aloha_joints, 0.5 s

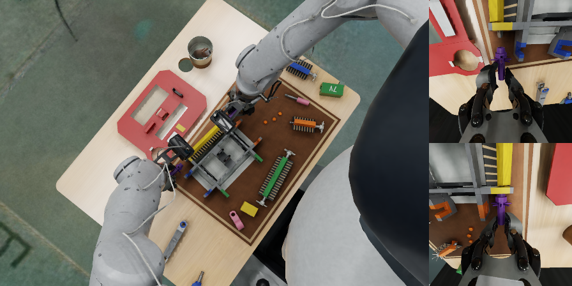R joints -12 -63 -48 -71 -27 -13 15, 344 -165 31, 2 26 -96, 99 -13 -2, 14. L joints 11 -83 54 -54 27 -26 -9, 382 112 45, -5 -20 -98, -99 13 2, 13. Camera 224 105 1109, 10 -14 -98, -80 -60 0
[0.199, -1.448, 0.934, -0.936, 0.470, -0.460, -0.155, 0.11, -0.206, -1.101, -0.831, -1.245, -0.471, -0.232, 0.265, 0.11]

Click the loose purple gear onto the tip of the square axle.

[0.239, -1.480, 0.934, -0.872, 0.472, -0.471, -0.144, 0.00, -0.206, -1.101, -0.831, -1.245, -0.471, -0.232, 0.265, 0.00]
